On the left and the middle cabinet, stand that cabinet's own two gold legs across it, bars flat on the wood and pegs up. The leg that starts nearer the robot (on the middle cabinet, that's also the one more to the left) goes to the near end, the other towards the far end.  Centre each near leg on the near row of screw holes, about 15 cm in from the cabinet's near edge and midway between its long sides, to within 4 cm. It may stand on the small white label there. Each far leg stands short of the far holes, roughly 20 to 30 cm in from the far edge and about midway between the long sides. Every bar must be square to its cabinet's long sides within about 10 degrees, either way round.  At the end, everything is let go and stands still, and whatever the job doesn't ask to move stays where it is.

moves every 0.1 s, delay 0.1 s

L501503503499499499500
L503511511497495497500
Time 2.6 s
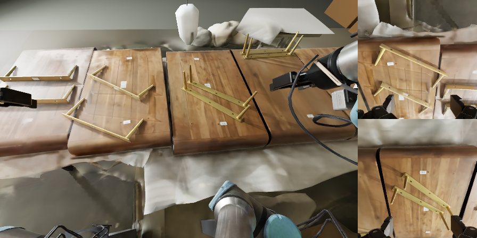C557 R580585333495587549401500489087 L394588312496589546401501489087

L506523524493490493500
L508540539488483489500
L509557553483476485500
L508576563479469481500
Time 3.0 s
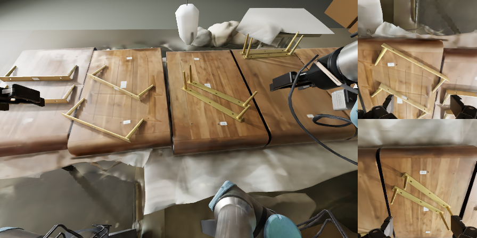C557 R580585333495587549401500489087 L395593317497591541402505482087

L506595569476463479500
L502612571473458478500
L500591554479467483500
L497599550477464483500
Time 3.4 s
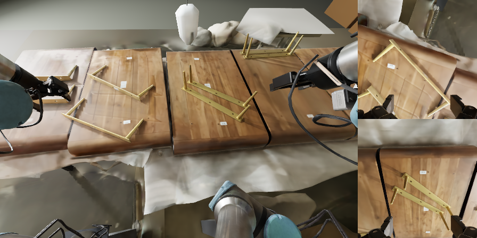C557 R580585333495587549401500489087 L397614333504597523413515453087

L494607544476463484500
L491617541474460484500
L489622535474459485500
L488616527475462486500
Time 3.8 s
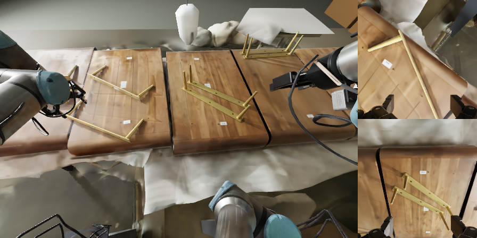C557 R580585333495587549401500489087 L396640344513599505434513426087

L489601519479467489500
L492577512484475492500
L494551507489484495500
L497529504494491497500
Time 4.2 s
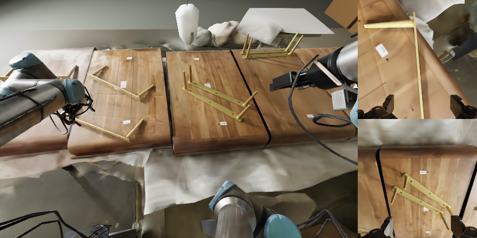C557 R580585333495587549401500489087 L394664350523597492458503409087

L498515502497495498500
L499507501
L499503501
hold
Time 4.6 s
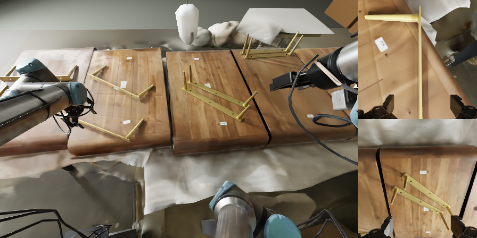C557 R580585333495587549401500489087 L393670350526596490463500407087

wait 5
R501500502
R504501509499498499500
R509503519497495498500
R514507533495491497500
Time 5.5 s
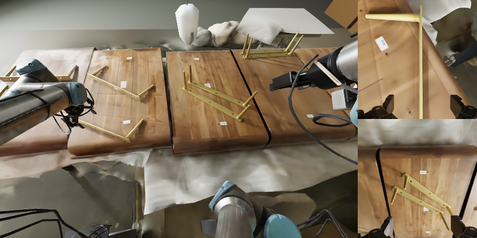C557 R580585334495587549401500489087 L393670350526596490464500407087

R518512548493487496500
R521520563491484495500
R522530578489481494500
R520542592488478493500
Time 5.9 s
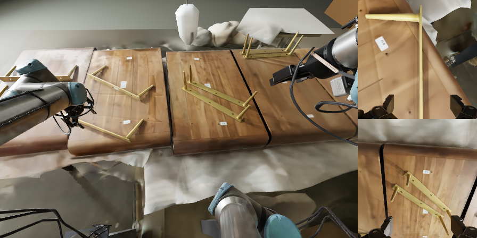C557 R585587344493590544402502479087 L393670350526596490464500407087

R516557604487475492500
R509573613486473492500
R504561589489479493500
R497574592489477493500
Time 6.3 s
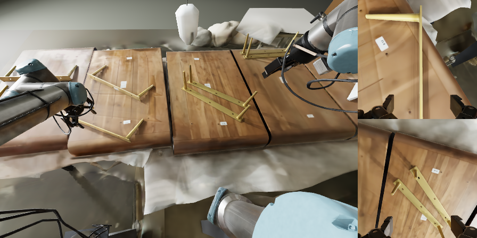C557 R589599367491594532408505460087 L393670350526596490464500407087

R488588594488476492500
R489572574491481494500
R481589579490479493500
R473602580489477493500
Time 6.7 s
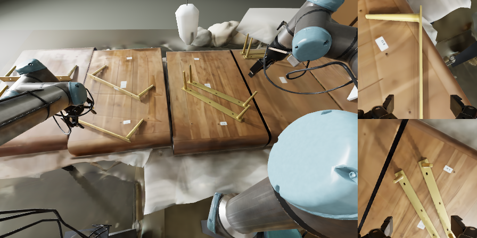C557 R588618389491597522418505443087 L393670350526596490464500407087

R476584563492482494500
R469598564491480494500
R463607561491479494500
R470586546493484495500
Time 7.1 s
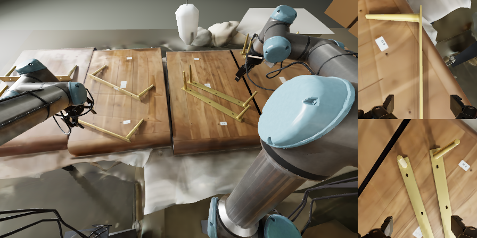C557 R582640406494599513429504430087 L393670350526596490464500407087

R465593544492483495500
R464594538493483495500
R463594534493483495500
R466586528494485495500
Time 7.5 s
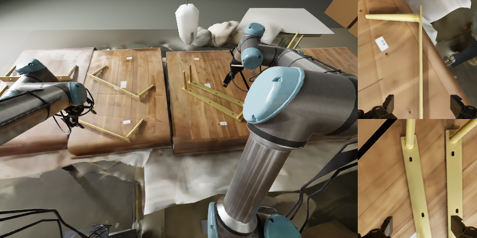C557 R574662417496600505440502420087 L393670350526596490464500407087

R473567520495489496500
R482545513497493497500
R489527507498496498500
R494514504
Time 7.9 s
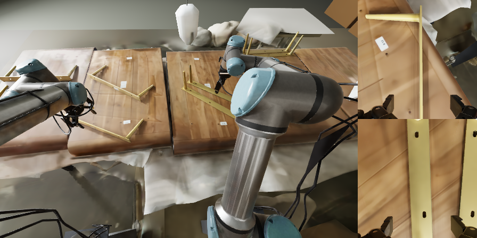C557 R567679422500600501448500414087 L393670350526596490464500407087

R497507502
R498504501
R499502501
hold
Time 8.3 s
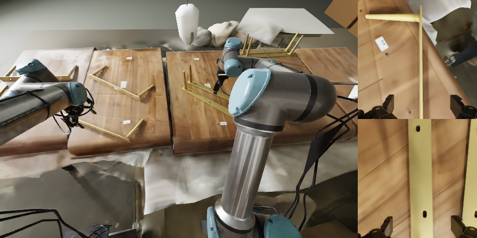C557 R566682423500600500449500414087 L393670350526596490464500407087

hold
hold
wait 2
R500504499500500500474 L500506500502500505460
R500509498500500500474 L499513500503500510460
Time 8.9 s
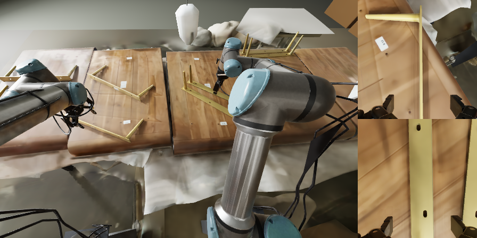C557 R566682423500600500449500414087 L393670350526596490464500407087

R500513498500500500474 L499518500505500514460
R500513497 L499515500505500513490
R500512498500500501490 L498517501506500514464
R500510498 L498518501506500516479
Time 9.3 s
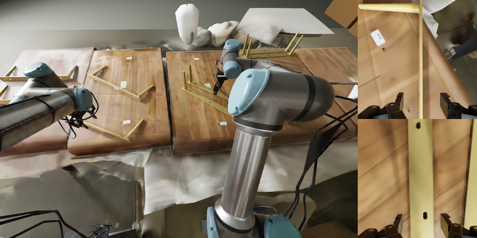C557 R566684423500600500449500414061 L393674350517598493464500407054

R500509499 L498520501507500517493
R501507499 L499516501506500514492
R501506499 L499515500504500510500
R501505499 L499514500503500506500
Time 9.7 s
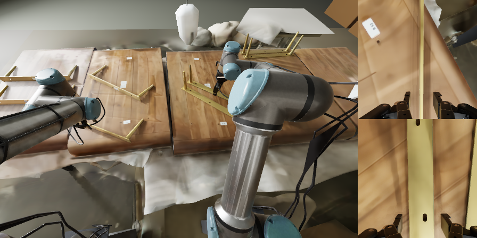C557 R566686423500600500450500414061 L392678350504600498464500407039

R501504499 L500512500501500503500
R500504499 L500510500
R500503499 L500508500
R500502499 L500506500
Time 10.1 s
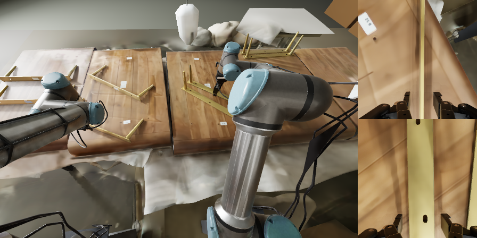C557 R566687423500600500450500414061 L392681350500600500464500407040

L500504500
L500502500
hold
hold
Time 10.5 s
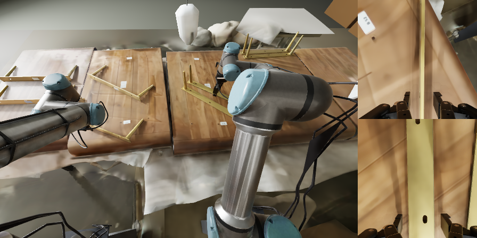C557 R566687423500600500450500414061 L392682350500600500464500407040

R501501500500500500471 L500500500500501500460
R501500500500500500471 L500500500500501500460
R501500500500500500471 L500500500500500500460
hold
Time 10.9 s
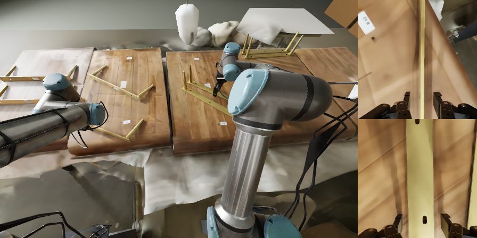C557 R566687422500600500449500414054 L392682350500600500463500407034

R500500500500500500487 L500500500500500500472
R500500500500500500492 L500500500500500500486
R500500500500500500492 L500500501500500500494
R500500500500500499492 L500500501500500500494
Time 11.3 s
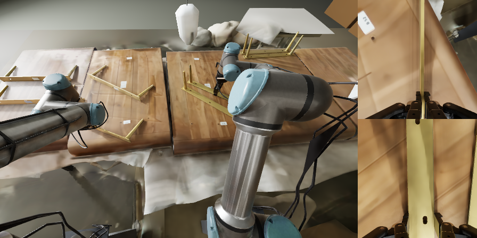C557 R566687423500600500449500414041 L392682350500600500463500407006

L500500500500500500494
hold
hold
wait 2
R500498500 L501498501
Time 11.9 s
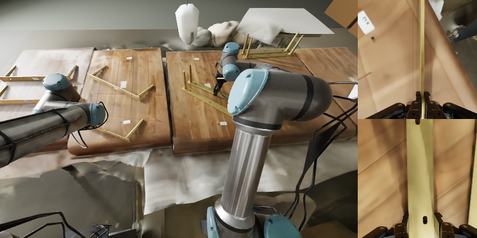C557 R566687423500600500449500414041 L392682350500600500463500407006

R500496501 L501496501
R498489505500498500490 L505489502502499499494
R497483509501496500490 L509483504504498499494
R493471523503490499490 L522471510511494496494
R490462534506484498490 L532462515518490495493
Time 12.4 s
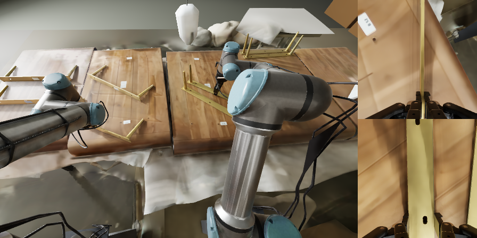C557 R566686423501600500451500413041 L393681350500600500464501407006

R487456546507480498490 L543456520523487493494
R484452553509477497490 L550452523526485493494
R485456550508478498490 L548456521525486493494
R486462545508480498490 L543461519523487494494
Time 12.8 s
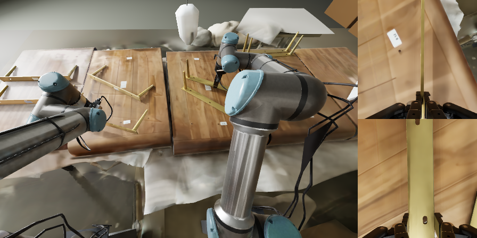C557 R563677433502600505464506407041 L402672354504598517473518405006

R490473531506485499490 L530472513517491496494
R493482520504490499490 L519481509511494497494
R496489512503494500490 L510488505507497498494
R497493507502497500490 L505492503504498499494
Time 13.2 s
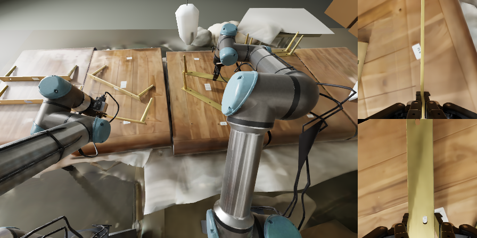C557 R561670441503599510478511403041 L410665358506594532483533407006

R498495504 L502495502
R499496503 L501496502
R499496502 L500497502
R499497501 L500498501
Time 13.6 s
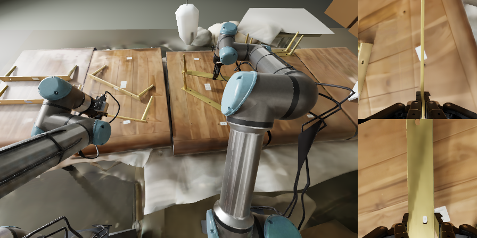C557 R561669442503599511479511403041 L411664358506594534484535408006

R499497501
R500498500
R500498500
hold
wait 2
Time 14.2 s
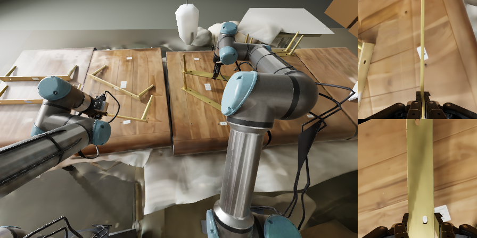C557 R560669442503599512479512403041 L411663358506594535484535408006

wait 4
R499502505500499500490 L503502502502499499494
R497504511500497500490 L505505503505497499494
R495505516501496500490 L507507504507496499494
R493509520501495500490 L509509504509495499494
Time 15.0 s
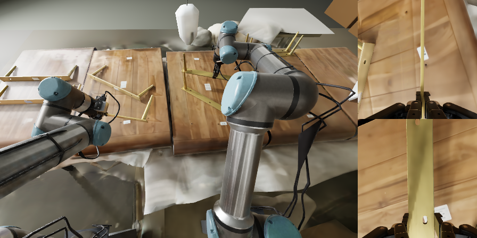C557 R560668443503599512480513403041 L411664359506593536485537408006

R494509518501495500490 L508508503508496499494
R494509519501495500490 L508508503508495499494
R494509519501495500490 L508508504508495499494
R493509520502495500490 L509509504509495499494
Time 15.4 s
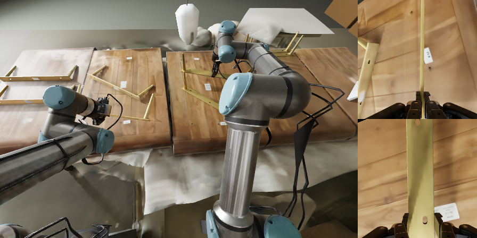C557 R559669448502599513484514402041 L413666359505590542489543410006

R493509522502494500490 L510510504510494499494
R493509518502495500490 L508508504508495499494
R493509519502495500490 L508508504508495499494
R493509519502495500490 L508508504509495500494
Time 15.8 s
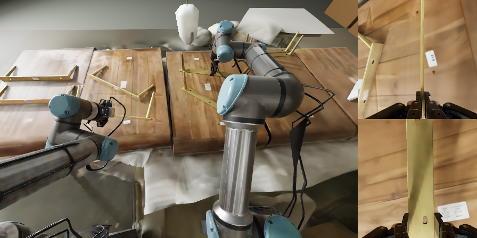C557 R558671452502599515488515402041 L416668360504587549493549413006

R493510521502495500490 L508509504509495500494
R493510522502494500490 L509510504510495500494
R494509519501495500490 L508508503508496500494
R494510519501495500490 L508509503509495500494
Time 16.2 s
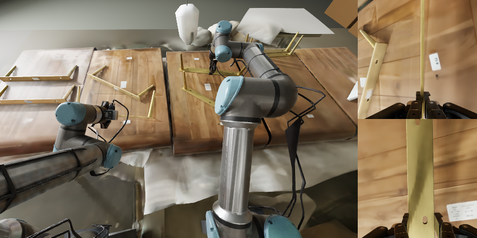C557 R556672457501599517492517402041 L417670362502583555496556417006

R493510519501495500490 L507509503509495500494
R493511520501495500490 L508510503509495500494
R492511521502494500490 L508510503510494500494
R494510518501495500490 L507508503508495500494
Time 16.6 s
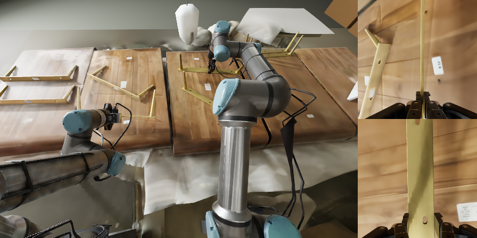C557 R555674462501598518496518402041 L419673362500579561500561421006

R494511518502495500490 L506509503509495500494
R494512518502495500490 L506509503509495500494
R493512519502495500490 L506510503509495500494
R493513520502494500490 L507511503510495500494
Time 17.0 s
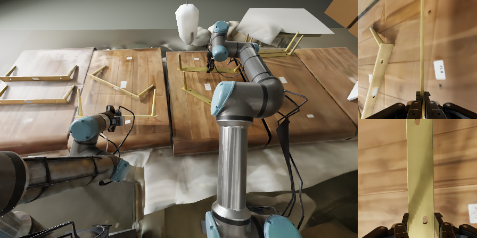C557 R554676466500598520500520402041 L421675363497574567503567426006

R493512517501495500490 L506509502508495500494
R494513517501495500490 L506510502508495501494
R494514517501495500490 L505510502509495501494
R494516518502495500490 L505511502509495501494
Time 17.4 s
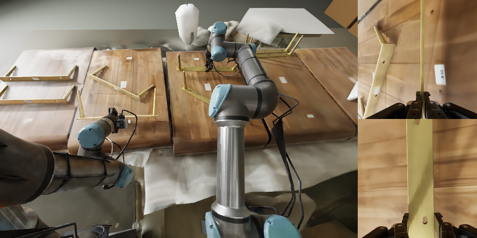C557 R552678471499598521504521402041 L423677364494569572506572431006

R493517518502494501490 L505512502510495501494
R494515515502495501490 L504510502508495501494
R495515512501496501490 L503511501506497501494
R496516510 L503511501504498500494
